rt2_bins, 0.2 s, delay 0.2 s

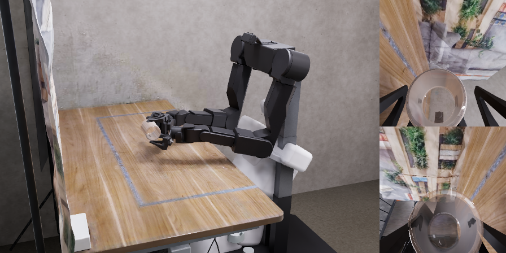R 550 -44 134, 87 49 -1, 0 0 -100, 67. L 552 2 140, 86 -51 1, 0 1 100, 99. Camera 1004 1677 791, -33 -88 -34, -94 35 0

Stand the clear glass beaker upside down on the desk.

0 128 128 128 128 127 128 187 128 128 127 128 128 128 110
